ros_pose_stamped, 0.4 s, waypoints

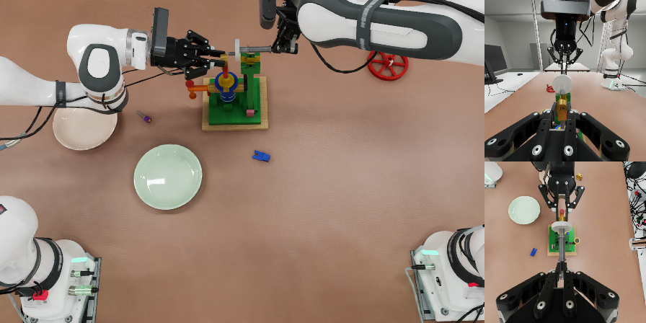R 486 -72 291, 6 27 -96, 100 0 6, 12. L 488 73 246, -1 -97 -24, -100 1 0, 26. Camera -66 13 1039, 33 1 -94, -2 -100 -2
right_pose: {position: {x: 0.4862, y: -0.0722, z: 0.2914}, orientation: {x: -0.699, y: -0.702, z: -0.116, w: 0.076}}
right_gripper: {position: 0.0119}
left_pose: {position: {x: 0.4880, y: 0.0732, z: 0.2458}, orientation: {x: 0.554, y: -0.559, z: 0.433, w: 0.439}}
left_gripper: {position: 0.0255}

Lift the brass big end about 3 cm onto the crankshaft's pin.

right_pose: {position: {x: 0.4862, y: -0.0722, z: 0.2915}, orientation: {x: -0.699, y: -0.702, z: -0.116, w: 0.076}}
right_gripper: {position: 0.0002}
left_pose: {position: {x: 0.4885, y: 0.0738, z: 0.2432}, orientation: {x: 0.558, y: -0.559, z: 0.428, w: 0.440}}
left_gripper: {position: 0.0000}
